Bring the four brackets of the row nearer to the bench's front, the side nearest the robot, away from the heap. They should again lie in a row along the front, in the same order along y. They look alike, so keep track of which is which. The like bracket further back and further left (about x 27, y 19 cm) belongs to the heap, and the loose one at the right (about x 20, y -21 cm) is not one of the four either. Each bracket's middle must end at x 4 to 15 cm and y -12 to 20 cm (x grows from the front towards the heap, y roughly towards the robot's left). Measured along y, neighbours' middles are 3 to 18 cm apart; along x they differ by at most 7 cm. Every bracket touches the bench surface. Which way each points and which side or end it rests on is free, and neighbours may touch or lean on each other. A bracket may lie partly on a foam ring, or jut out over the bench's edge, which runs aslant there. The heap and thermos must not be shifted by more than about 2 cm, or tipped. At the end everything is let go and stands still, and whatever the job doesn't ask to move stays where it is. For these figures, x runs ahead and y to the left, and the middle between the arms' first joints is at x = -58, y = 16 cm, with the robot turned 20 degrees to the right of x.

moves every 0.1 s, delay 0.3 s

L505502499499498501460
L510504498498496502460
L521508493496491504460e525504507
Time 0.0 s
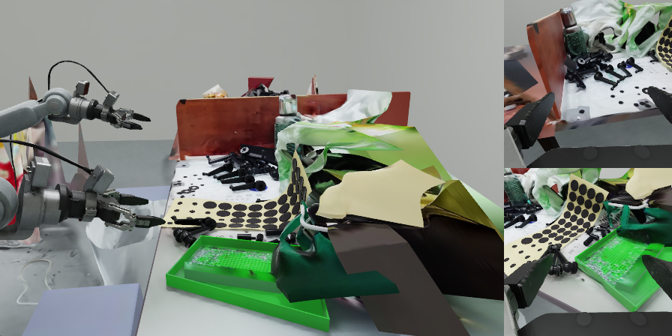C520 R455599455582531548550502413101e311607391 L417592613596527497497501400101e260605604

L530511490494487506464e540509507
L536514483493487508476
L540512483492486508487
L542514486493485509500e568496513
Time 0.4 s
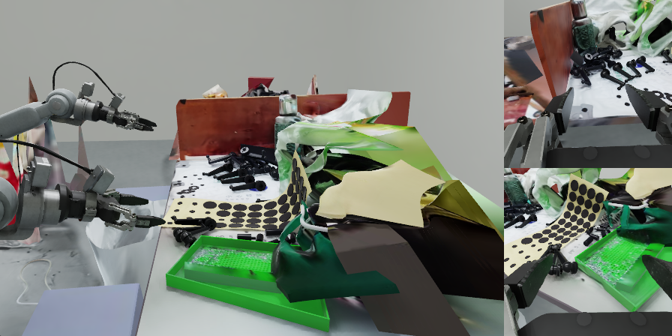C520 R455599455582531548550502413101e311607391 L425598612593535511514494401044e272607606

L542515486494485509500e573500500
L542515486494485508500
L543515485493485508500
L542516486492484508500e574499469
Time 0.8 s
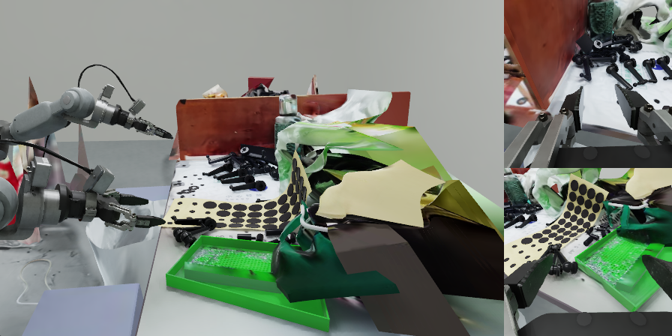C520 R455599455582531548550502413101e311607391 L440604609583548528538488408036e298609605

L542515488492484509500e571488473
L541515491493484509500
L540516490493484509500
L533515492494486508500e552474479
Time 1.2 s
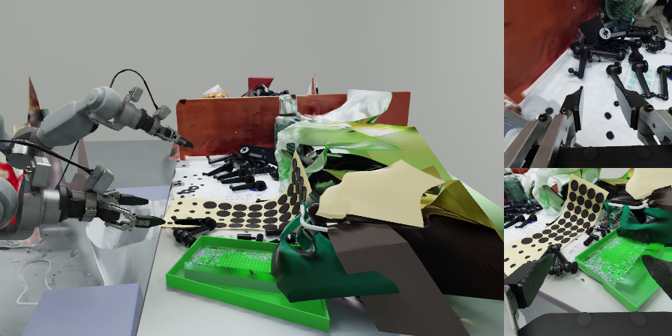C520 R455599455582531548550502413101e311607391 L454610605570560539558484420036e322609595

L528512494495488506500e542469491
L519507501498492504500
L512505498498496503500
L505503500499498502500
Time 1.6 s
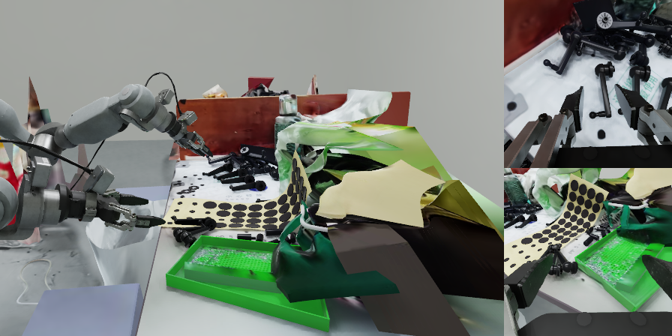C520 R455599455582531548550502413101e311607391 L467616601555570545574484435036e343602585

Le504492506
Le501494508
L499499503
hold
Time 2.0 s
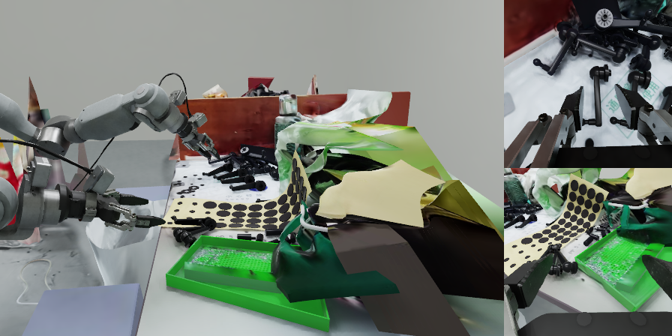C520 R455599455582531548550502413101e311607391 L470617600552572545577484438036e349597584

hold
hold
hold
L503507501
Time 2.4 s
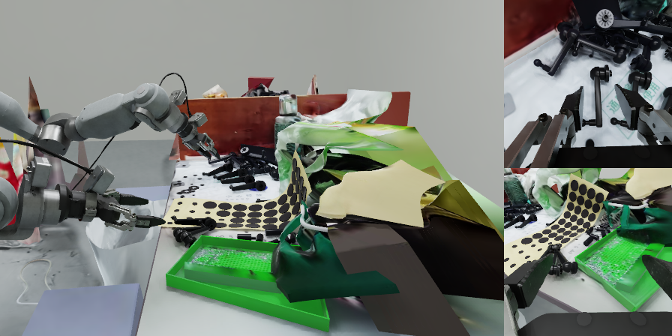C520 R455599455582531548550502413101e311607391 L470617601552572546577485438036e349596586

L505515502500502500500
L506525504500502501495e496496511
L505530507500501501495e497495512
L504522507501500501495
L503513504
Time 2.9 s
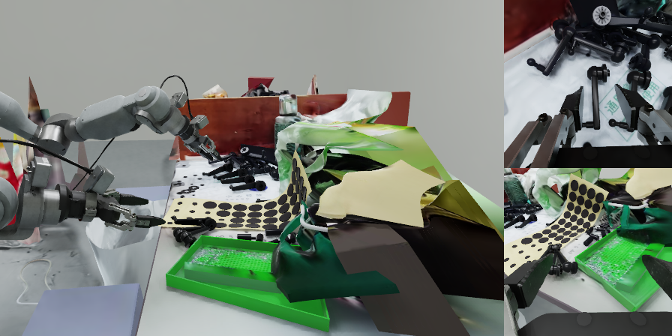C520 R455599455582531548550502413101e311607391 L472622601553572544575484436035e348596587

L502506502500500500468
L501503500500500500469e500494507
L501501500500500500480e501493508
L501500501501500500491
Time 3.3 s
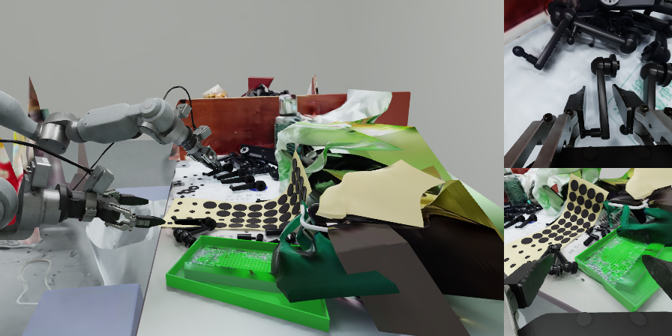C520 R455599455582531548550502413101e311607391 L473628602552573545576485436015e348595590

L500490501501500500491
L500481501500500500491
L499472498
L496469496e503489509
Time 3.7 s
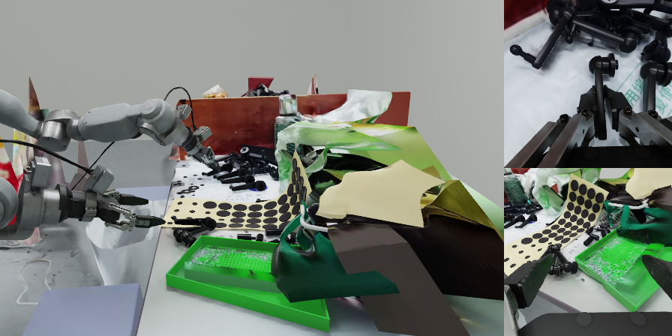C520 R455599455582531548550502413101e311607391 L473628603552573545576486436010e348593591

L497481496e501491508
L501490499
hold
hold
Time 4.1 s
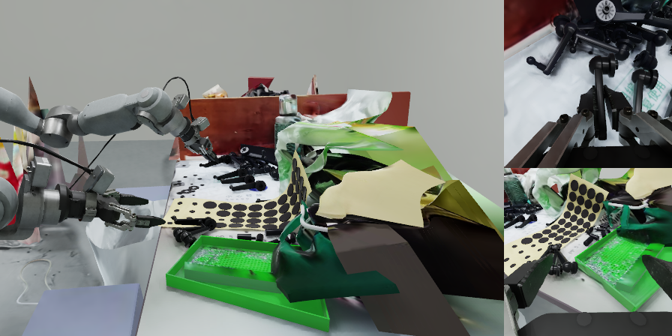C520 R455599455582531548550502413101e311607391 L472619602552573545576485437010e349591593

hold
L494500496500502500491
L489499492500503500491
L476500483500506500491
L466499475500509500491
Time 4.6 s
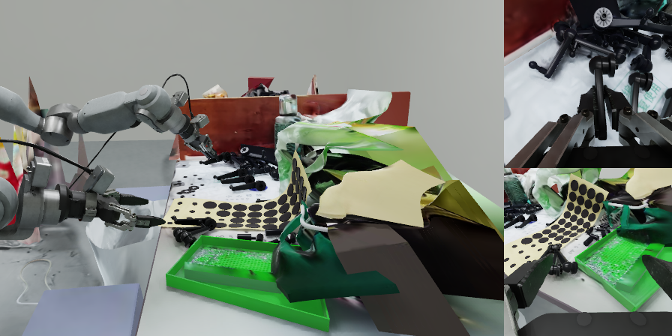C520 R455599455582531548550502413101e311607391 L471618601553572544575485436010e347591594

L465505475500510500491e470510522
L470510477500509499491e472507521
L481518487501505500491
L491524490
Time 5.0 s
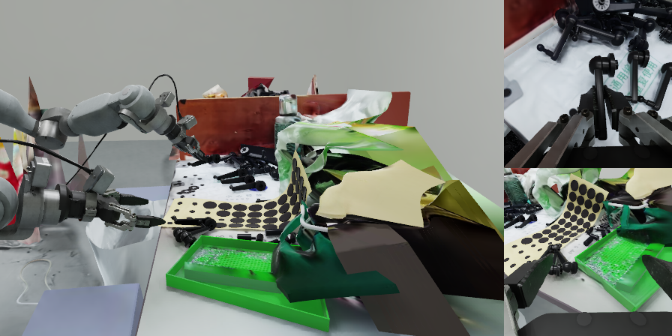C520 R455599455582531548550502413101e311607391 L460619593557573539568485429010e340595599

L497520496
L498515499
L499507501
L499504501
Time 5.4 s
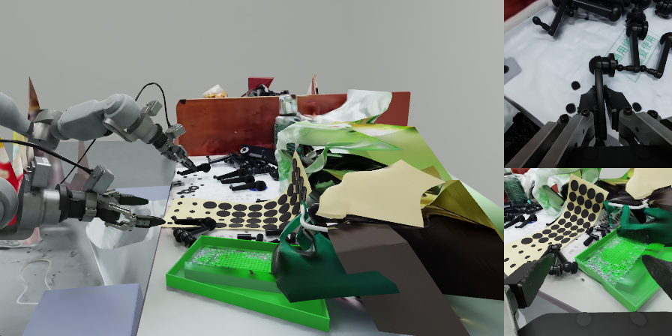C520 R455599455582531548550502413101e311607391 L455626589558572537565485426010e334597602

hold
hold
hold
hold
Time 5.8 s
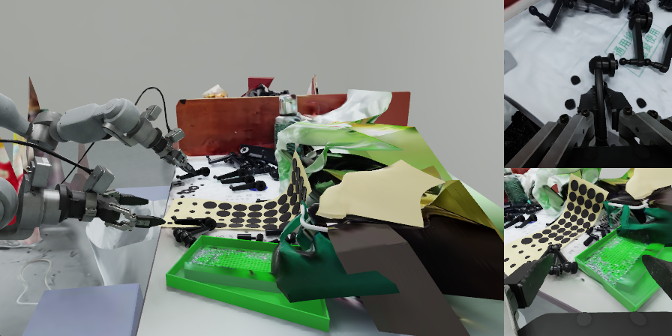C520 R455599455582531548550502413101e311607391 L455627589558573537565485426010e333598602

L500500501500500500521
L500499500500500500521
L500492500500501500517
L501485500500501500506
L512471501500502499500
L523463500500503499500
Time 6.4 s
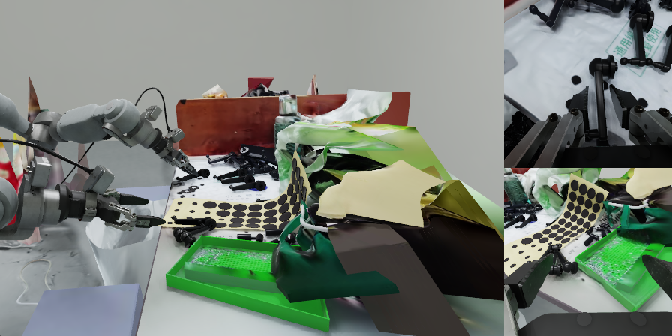C520 R455599455582531548550502413101e311607391 L454627590558573536565486425029e335596602

L540474501500504499500e529473499
L552489502500504499500e532471495
L547499505501504500505
L538501504501503501505
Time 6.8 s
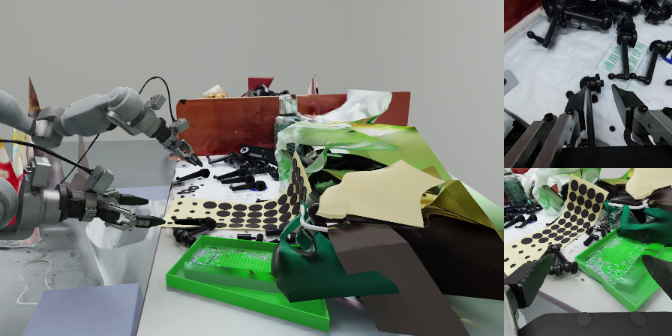C520 R455599455582531548550502413101e311607391 L463617589561572533561484422030e340592602

L526501504500502501505
L517499502
L507498502e505489503
L503498499e502491505
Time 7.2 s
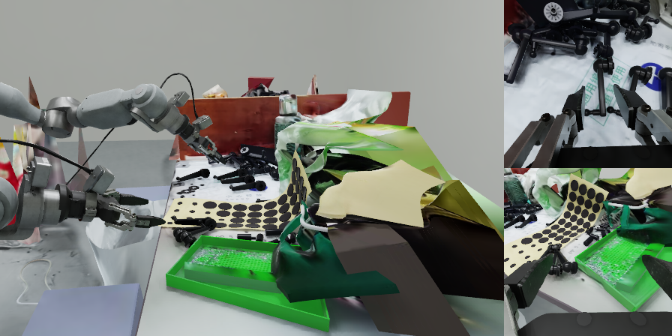C520 R455599455582531548550502413101e311607391 L479618590562573530557485419034e349584599

L501498500
hold
hold
hold
